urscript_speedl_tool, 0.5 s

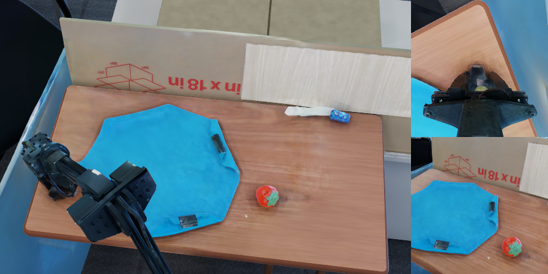R -279 952 471, -2 100 3, -85 -3 52, 26. Camera 965, 0 85 52, 100 0 0

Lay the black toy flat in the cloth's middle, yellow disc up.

speedl(in_tool([0.004, -0.011, -0.058, 0.03, 0.02, -0.02]), a=5)
rq_move(255)
